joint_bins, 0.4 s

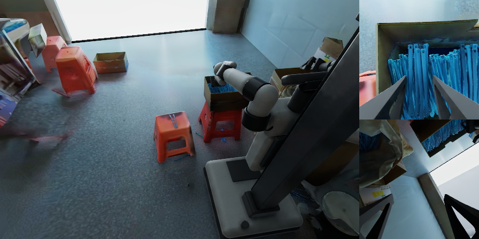R joints 48 67 125 -141 26 -40 -85, 283 -261 803, 77 3 -64, 33 84 43, 89. L joints -79 6 -104 -44 132 21 19, 596 111 507, 53 -1 -85, -2 -100 0, 45. Camera -487 498 1375, 67 -8 -74, -12 -99 0

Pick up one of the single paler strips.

128 128 128 128 128 128 128 253 122 131 127 123 130 129 128 130
